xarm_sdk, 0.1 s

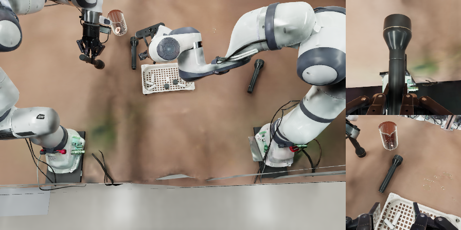R 356 71 258, 53 24 -81, 39 -92 -1, 54. L 366 378 188, -72 21 -66, -27 -96 -1, 21. Camera -232 -19 1112, 31 0 -95, -3 -100 -1
right.set_servo_cartesian([355.6, 71.3, 258.0, -179.5, -35.7, 22.9])
right.set_gripper_position(528)
left.set_servo_cartesian([365.5, 378.2, 187.8, -179.2, 48.9, -15.1])
left.set_gripper_position(208)

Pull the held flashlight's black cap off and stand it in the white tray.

right.set_servo_cartesian([348.1, 102.0, 267.8, -179.9, -36.7, 25.2])
right.set_gripper_position(524)
left.set_servo_cartesian([379.0, 328.1, 187.1, -179.9, 45.1, -1.7])
left.set_gripper_position(4)
